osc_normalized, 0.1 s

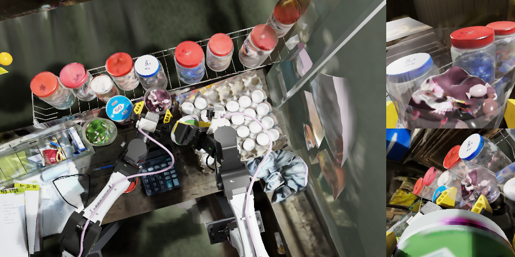R 404 -237 283, 70 46 -55, -13 -68 -73, 91. L 499 -132 128, 83 -51 -21, -53 -84 -6, 83. Camera 350 -231 1235, 4 -1 -100, -24 -97 0

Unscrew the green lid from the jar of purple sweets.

[-0.005, -0.005, 0.001, 0.028, -0.008, -0.010, -0.07, 0.003, -0.001, -0.028, 0.000, 0.000, 0.000, 0.06]
